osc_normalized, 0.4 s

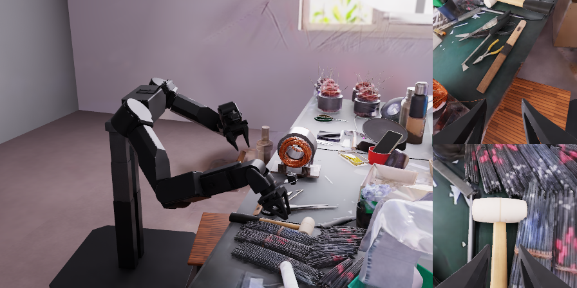R 717 -509 70, 62 -14 -77, -22 -97 0, 34. L 538 -137 152, 43 -59 -68, -90 -36 -26, 43. Base. Camera 708 -1852 789, -15 93 -34, 99 16 0

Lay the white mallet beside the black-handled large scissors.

[0.018, 0.010, -0.032, 0.001, 0.027, -0.004, 0.32, 0.000, 0.000, 0.000, 0.000, 0.000, 0.000, 0.12, 0.000, 0.000, 0.000]
